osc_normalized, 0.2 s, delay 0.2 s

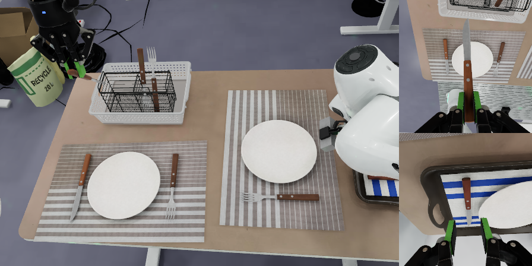R 450 -315 112, -1 -41 -91, 100 -3 0, 41. L 525 375 341, -26 -3 -97, 10 -99 0, 16. Camera -3 -2 867, 56 14 -82, 8 -99 -12

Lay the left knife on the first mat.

[0.000, 0.000, 0.000, 0.000, 0.000, 0.000, 0.09, 0.009, -0.142, -0.001, -0.002, -0.010, 0.081, 1.00]
